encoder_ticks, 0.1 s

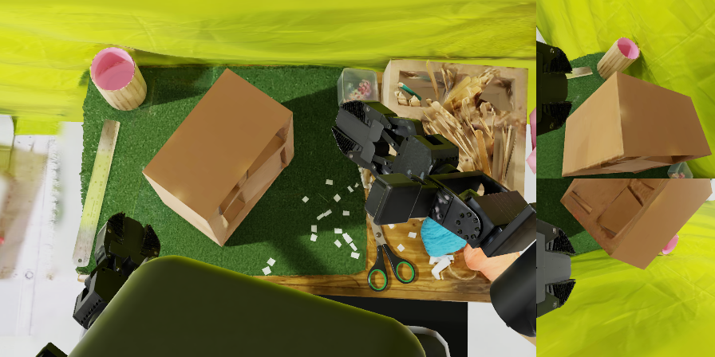R joints 6 -36 30 -95 24 -5 19, 389 -95 206, 55 63 -54, 80 -23 56, 0. L joints 42 22 -24 -123 -13 33 20, 237 176 185, 74 3 -67, -34 -84 -42, 0. Camera 133 -5 1257, 16 1 -99, 5 -100 0
2116,1642,2390,966,2317,1990,2261,0,2526,2300,1780,654,1897,2420,2274,0

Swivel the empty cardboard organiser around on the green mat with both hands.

2042,1635,2428,1016,2355,1933,2301,0,2511,2297,1742,650,1856,2465,2282,0
